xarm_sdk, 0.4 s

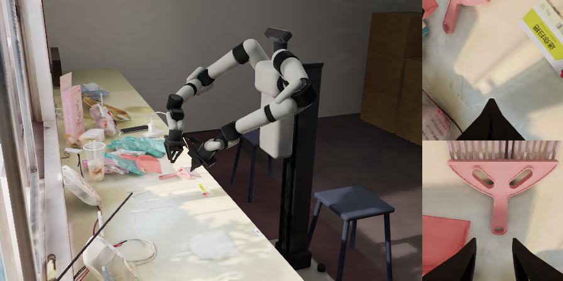R 466 -28 81, 18 0 -98, 0 100 0, 36. L 431 153 102, 38 -43 -82, -54 61 -57, 0. Camera 927 1693 812, -33 -88 -34, -94 35 0
right.set_servo_cartesian([466.2, -28.0, 80.6, 179.9, 10.3, 180.0])
right.set_gripper_position(343)
left.set_servo_cartesian([431.0, 153.0, 101.8, -144.9, 0.0, -138.6])
left.set_gripper_position(0)

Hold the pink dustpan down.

right.set_servo_cartesian([464.3, -35.8, 87.7, 180.3, 10.4, 179.9])
right.set_gripper_position(354)
